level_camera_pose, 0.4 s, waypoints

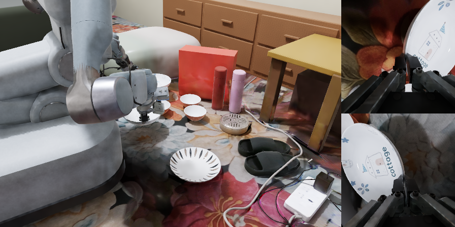R -113 656 978, -9 87 49, 14 50 -86, 4. L -163 662 1359, 43 87 22, 78 -49 39, 4. Camera 758, 0 53 85, 100 0 0
R472664494491587549514550414004 L459665590543587522578451539004

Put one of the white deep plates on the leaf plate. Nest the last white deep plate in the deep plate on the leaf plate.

R497667464493588548510548413000 L470665561548587505587451506000
